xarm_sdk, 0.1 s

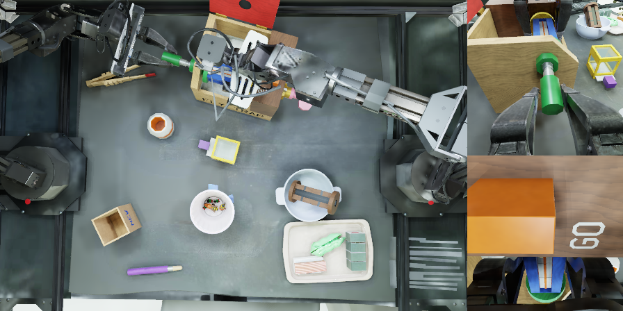R 218 7 121, 14 39 -91, -96 29 -2, 38. L 257 141 135, -27 -92 -27, -96 28 1, 22. Camera -8 -1 910, 6 0 -100, 1 -100 0
right.set_servo_cartesian([218.0, 6.8, 121.3, -178.8, 24.7, -106.2])
right.set_gripper_position(502)
left.set_servo_cartesian([256.9, 140.8, 135.3, 178.2, -74.5, -104.7])
left.set_gripper_position(286)

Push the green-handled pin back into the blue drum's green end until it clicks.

right.set_servo_cartesian([217.6, 3.7, 125.4, -178.6, 25.3, -106.3])
right.set_gripper_position(262)
left.set_servo_cartesian([256.9, 140.9, 135.2, 178.2, -74.6, -104.7])
left.set_gripper_position(70)
